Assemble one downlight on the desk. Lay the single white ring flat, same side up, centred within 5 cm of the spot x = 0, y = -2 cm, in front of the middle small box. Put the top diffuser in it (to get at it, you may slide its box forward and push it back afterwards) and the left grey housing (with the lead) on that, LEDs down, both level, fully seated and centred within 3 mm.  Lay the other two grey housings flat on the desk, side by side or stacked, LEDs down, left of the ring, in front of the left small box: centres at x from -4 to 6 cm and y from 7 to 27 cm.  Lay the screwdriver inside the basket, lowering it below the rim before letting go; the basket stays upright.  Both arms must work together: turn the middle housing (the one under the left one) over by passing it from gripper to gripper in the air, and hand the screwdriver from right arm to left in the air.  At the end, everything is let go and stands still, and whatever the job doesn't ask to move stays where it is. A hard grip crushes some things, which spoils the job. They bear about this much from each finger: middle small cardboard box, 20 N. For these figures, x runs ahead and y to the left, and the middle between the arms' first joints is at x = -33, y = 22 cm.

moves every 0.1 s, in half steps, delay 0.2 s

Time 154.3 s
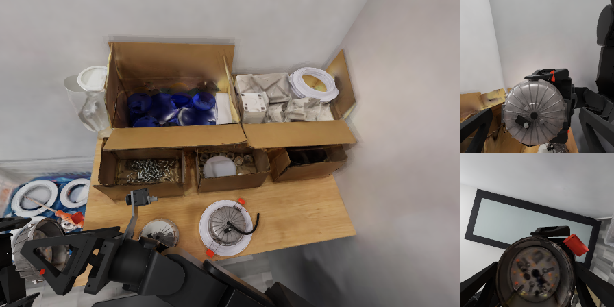C560 R446591261402489519494597524081e561622228 L443591256584450522536521409098e346589199

L519496507
L517496509
L511496506
L505498505
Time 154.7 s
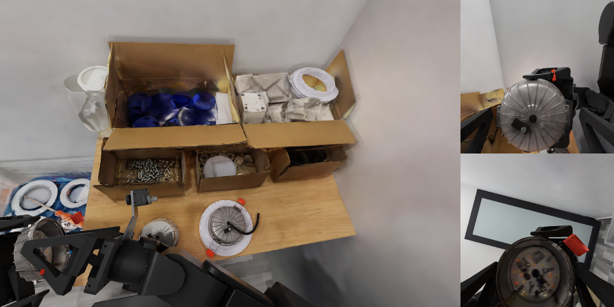C560 R446591261402489519494597524081e561622228 L446591257584450522536521409098e347591200

L504500503
L503500505
L503500505
L504500503
L504502501
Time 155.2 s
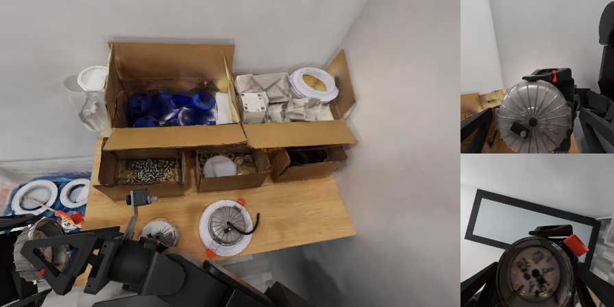C560 R446591261402489519494597524081e561622228 L446590258584450522536522409098e347591201

L505506497
L504504499
hold
hold
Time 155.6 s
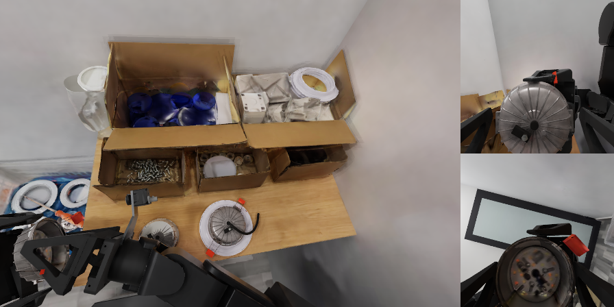C560 R446591261402489519494597524081e561622228 L447590258584450521536522409098e347591202

hold
hold
L500500500500500500460
L500500500500500500460
L500500498500500500460
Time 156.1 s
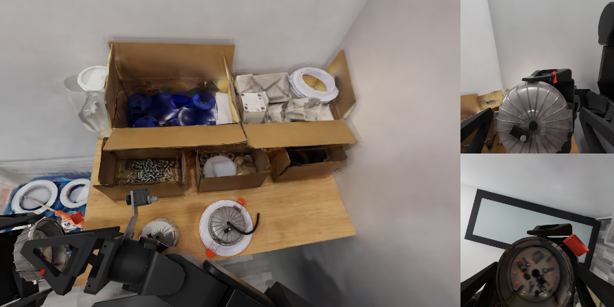C560 R446591261402489518494597524081e561622228 L447590258584450521536521409085e347591202

L500500498500500500460
L500502498500500500460
L500502500500500500460
R500500500500500500519
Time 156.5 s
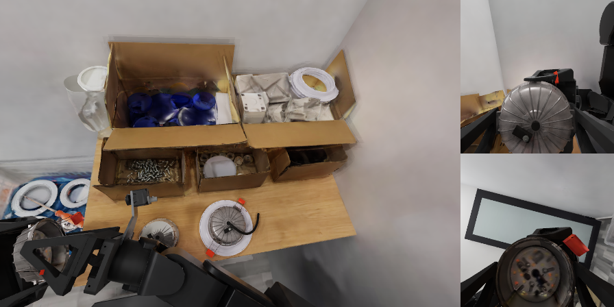C560 R446591261402489518494597524081e561622228 L447590258584450522536522409082e347591202

R500500500500500500519
R500500500500500500518
hold
hold
